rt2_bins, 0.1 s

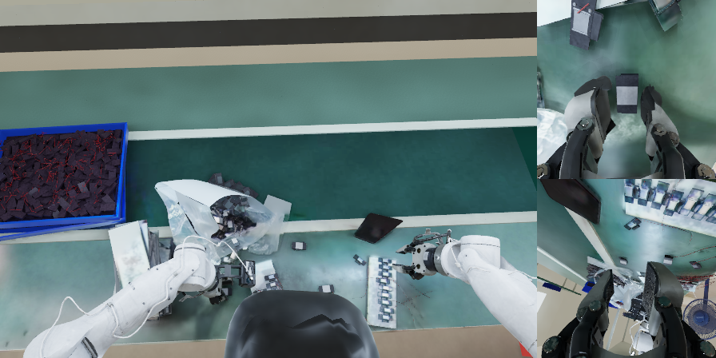R 441 -332 130, 28 43 -86, -96 7 -28, 31. L 370 144 12, 2 -26 -97, -100 -8 0, 27. Camera 76 20 1224, 48 1 -88, 3 -100 1

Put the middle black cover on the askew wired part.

0 128 128 128 128 128 128 187 128 129 128 128 128 128 198
